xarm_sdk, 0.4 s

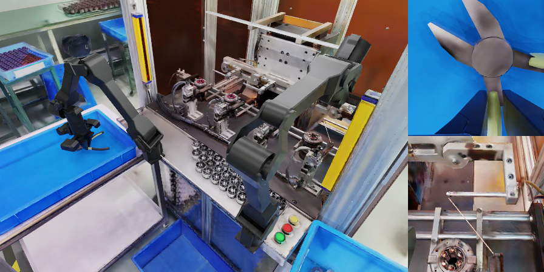R 355 -220 395, 76 2 -65, 2 -100 0, 86. L -125 552 37, 0 -2 -100, 87 50 -1, 7. Camera -338 -377 785, 54 54 -65, 71 -71 0
right.set_servo_cartesian([354.8, -219.7, 395.4, -179.6, -49.2, 0.8])
right.set_gripper_position(850)
left.set_servo_cartesian([-124.7, 552.1, 37.3, -179.4, 1.0, 119.8])
left.set_gripper_position(65)

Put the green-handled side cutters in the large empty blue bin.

left.set_servo_cartesian([-128.5, 555.9, 24.2, -179.5, 0.6, 120.6])
left.set_gripper_position(316)
